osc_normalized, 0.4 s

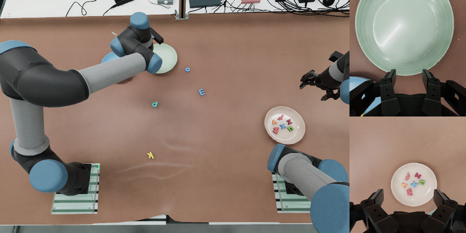R 330 -518 255, 0 0 -100, -58 -82 0, 85. L 603 191 86, 0 0 -100, -73 -68 0, 46. Camera -50 36 1046, 33 2 -94, 0 -100 -2

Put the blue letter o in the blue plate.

[0.000, 0.000, 0.000, 0.000, 0.000, 0.000, -0.99, -0.007, -0.659, -0.024, -0.006, 0.002, -0.028, -0.08]
